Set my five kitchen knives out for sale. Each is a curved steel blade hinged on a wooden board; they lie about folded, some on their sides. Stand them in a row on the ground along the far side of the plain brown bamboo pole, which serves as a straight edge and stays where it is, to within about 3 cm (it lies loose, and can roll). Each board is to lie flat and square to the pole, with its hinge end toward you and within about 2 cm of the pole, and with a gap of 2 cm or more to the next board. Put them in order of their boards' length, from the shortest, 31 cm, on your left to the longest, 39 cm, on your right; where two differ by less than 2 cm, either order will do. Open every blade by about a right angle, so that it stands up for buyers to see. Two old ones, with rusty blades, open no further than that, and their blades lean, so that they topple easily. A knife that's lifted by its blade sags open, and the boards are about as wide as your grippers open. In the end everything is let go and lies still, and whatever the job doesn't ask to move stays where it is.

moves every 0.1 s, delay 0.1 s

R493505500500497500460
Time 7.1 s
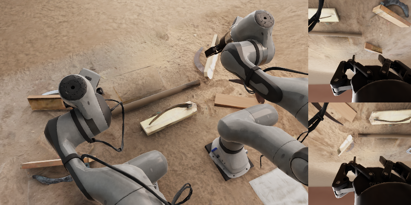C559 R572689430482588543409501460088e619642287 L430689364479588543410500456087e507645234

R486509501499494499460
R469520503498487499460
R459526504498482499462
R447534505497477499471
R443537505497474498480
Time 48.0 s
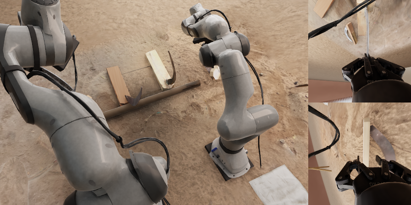C559 R607765500551574455436567538064e578673418 L394649377451586512475500403004e480621265

L530473544500511500497
L532484548500510499497
L533489550501510500497
L534494551501511500497
L534494551501511500497
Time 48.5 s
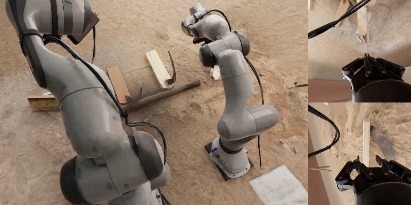C559 R607765500551574455436567538064e578673418 L411641402455587522456500410004e478618279

L534494551500510500497
L535495552500510500497
L535495552501510500497
L534494551501511500497
L533495551501511501497
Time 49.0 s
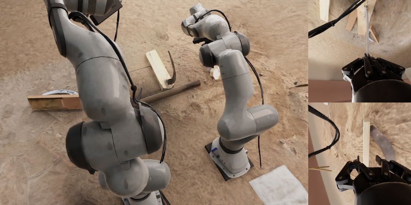C559 R607765500551574455436567538064e578673418 L430641430461587530438500421004e478617296

L534496552501510500497
L533503550501510500497
L532509546500511500497
L529520543501511500497
L528527542501510500497
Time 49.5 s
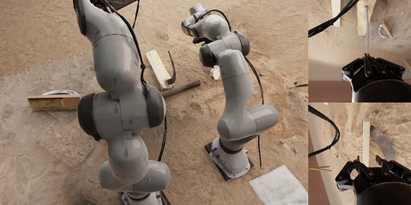C559 R607765500551574455436567538064e578673418 L448646456468587537424499435004e480620315

L527532541501510500497
L528534540501511500497
L528533540502511500497
L527533539501511500497
L524529535501509500497
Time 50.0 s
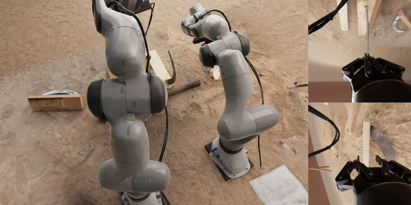C559 R607765500551574455436567538064e578673418 L463667477476587543412500452004e482626329

L521523532501508500497
L514512521501506501497
L510506513501504500497
L505497505
L502494502
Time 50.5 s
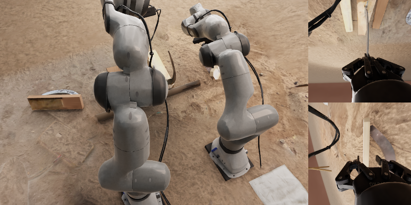C559 R607765500551574455436567538064e578673418 L471679489481587546407500462004e483633339

L500494500
L501495500
L501495500
L501495500
L501496500
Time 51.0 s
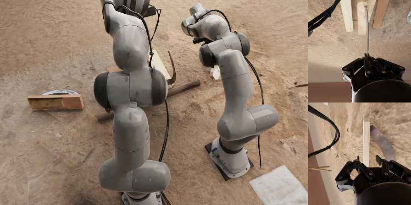C559 R607765500551574455436567538064e578673418 L471678489482587546407500463004e483633339

L501498499
hold
hold
hold
hold
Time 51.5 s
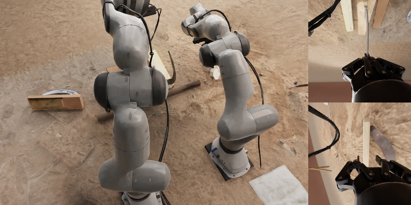C559 R607765500551574455436567538064e578673418 L471678489481587546407500463004e483633339

hold
L498503503
L497506507
L495513511
L495517514500499500497
L501519498499499499497
L508518482498500498497
L517517460497501498497
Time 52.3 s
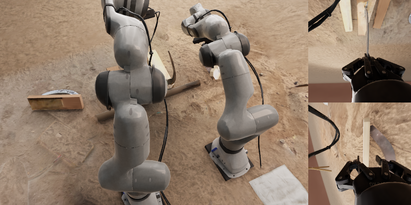C559 R607765500551574455436567538064e578673418 L470686491481587545408500461004e482634341

L520520450496500498496
L522524449496500498496
L520526451496500498496
L519528453496500498496
L519530453496500498496
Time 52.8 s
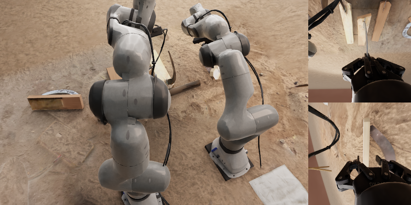C559 R607765500551574455436567538064e578673418 L480697466484591538408500462004e483624323

L518531456496500498496
L516532458496500498496
L514531463496500498496
L514529467497500498496
L512525473498500499496
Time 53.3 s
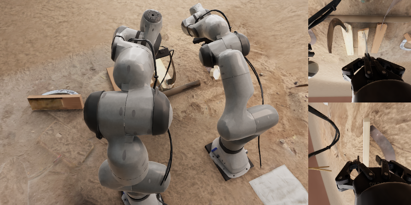C559 R607765500551574455436567538064e578673418 L488712445487594531408500462004e484619311

L511523475498500499496
L509519480
L507516483
L505512486
L505511488
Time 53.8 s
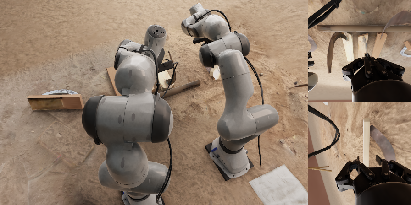C559 R607765500551574455436567538064e578673418 L493723435488595529408500462004e484618307

L503507492
L503505495
L501503497
L501501498
hold
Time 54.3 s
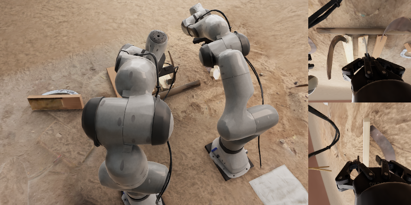C559 R607765500551574455436567538064e578673418 L494725432488595529408501462004e484618305

hold
R503501503504497499500 L501501499499500500534
R506502505508494498500 L501501499499500500534
R513507504512490497500 L501499499500500500532
R518512503514487497500 L500500498500500499523
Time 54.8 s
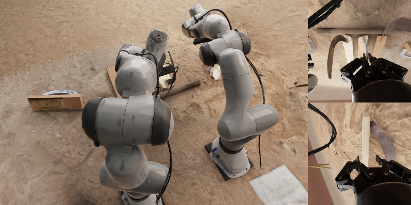C559 R609765502555576464435565539064e577669416 L494725432488595529408500462020e484618305

R522521499511491498500 L501490495500500499513
R522524494506496499500 L502481493
R515516497502498499460 L503472490
R508509498501499500460 L505471489
R501502498500500500460 L504479492
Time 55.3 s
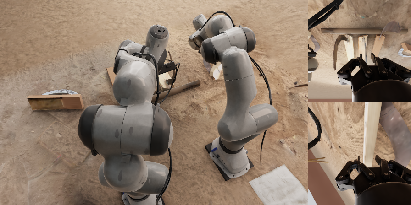C559 R618775502560578480432562540057e577660412 L495715429489595530408501462038e483617299

R501500499500500500460 L502486494
R500500500500500500460 L501496498
R500500500500500500466
R500500500500500500475 L501503500
R500500500500500500475 L500503500
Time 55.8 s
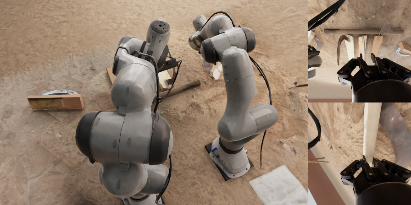C559 R618775501560578480432562540025e577660412 L496709427489595530408501462038e483617294

R500500500500500500475 L500503500
hold
hold
hold
R501497499502500503490 L493500497499498501526
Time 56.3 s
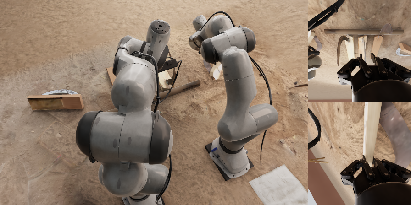C559 R618775501560578480432562540025e577659411 L496710427489595529408501462038e483617294

R502495499504500507490 L486499493499497501526
R504492497508500514490 L471498484498493502524
R506490496511500518490 L460497476498490502514
R508491493512500520490 L448497469497487503505
R507494493512499521490 L443497466496486503500
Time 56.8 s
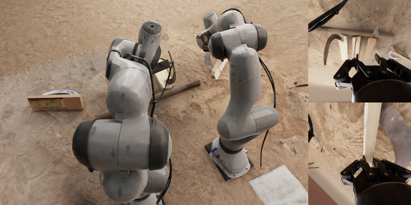C559 R620773501543590490422542547025e584650407 L482709420484596524413498451065e482617289

R506498494513499522490 L441498465495486503500
R506498495513500522490 L441497466496486503500
R507497494513500521490 L442500469496485503500
R505497496513499522490 L442502472496485503500
R505496496514499522490 L443510484495486502500
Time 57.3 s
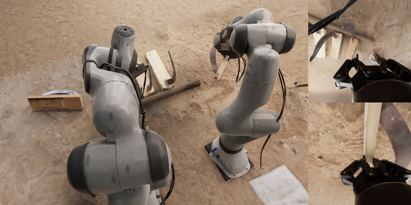C559 R625773498506599512415499552025e602639398 L451709403475596511430490429064e481617281

R507496496514499522490 L444516494495486502500
R507496496514499522490 L444526508495485502500
R505497497514499522490 L445531515495485501500
R506499498514500522490 L444533518495486501500
R506500498514500521490 L444532519495486501500
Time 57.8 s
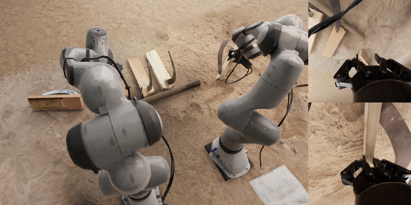C559 R629773494468589534424455546025e624639390 L421721403472596495452481414064e476618299

R505501499514500521490 L445531519495485500500
R505503499514500521490 L446532519495485500500
R505503499512500519517 L445532519495485499500
R505503499511499516517 L446531519495485499500
R505501499506499509517 L445530519494486499500
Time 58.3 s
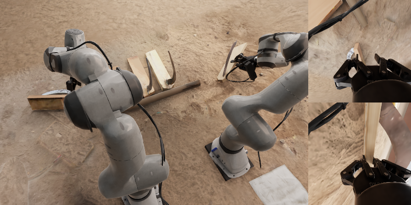C559 R633775492440562551447422533028e646649383 L392739411476595479477474406064e464630329

R505498499503500504512 L445531519494486499500
R505495498501500501500 L453528518496487498500
R505495496502500502500 L458523516496488498500
R509498493502500503500 L471512511497492499500
R511499493503499504500 L481507509498495499500
